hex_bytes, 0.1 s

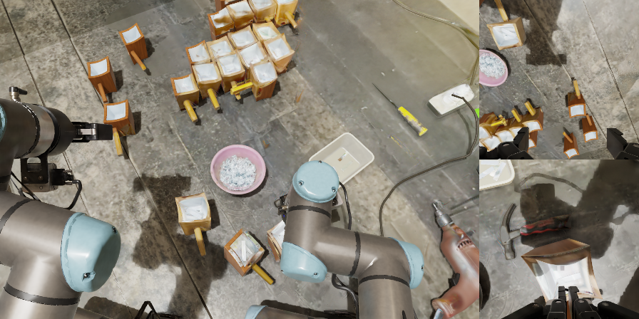R 144 859 242, 0 100 0, 31 0 -95, 7. L -286 581 345, -1 87 50, -100 0 -2, 88. Camera 1024, 2 89 45, 100 -2 0

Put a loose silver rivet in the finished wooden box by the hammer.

800802840800800800FF0800800800800800800000
